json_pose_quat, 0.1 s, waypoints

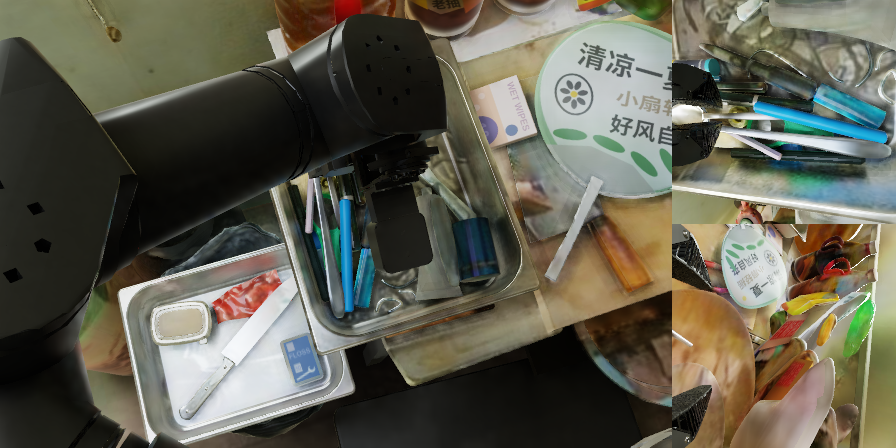R 267 -438 278, 75 32 -58, 39 -92 -2, 92. L 435 223 63, 22 14 -97, -3 99 14, 12. Camera 167 290 757, 27 -8 -96, -24 -97 1
{"right": {"position": [0.267, -0.438, 0.278], "rotation": [0.098, -0.873, -0.171, -0.447], "gripper": 0.092}, "left": {"position": [0.435, 0.223, 0.063], "rotation": [0.111, -0.005, 0.991, 0.071], "gripper": 0.012}}

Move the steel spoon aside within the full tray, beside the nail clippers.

{"left": {"position": [0.435, 0.224, 0.056], "rotation": [0.110, -0.005, 0.991, 0.073]}}
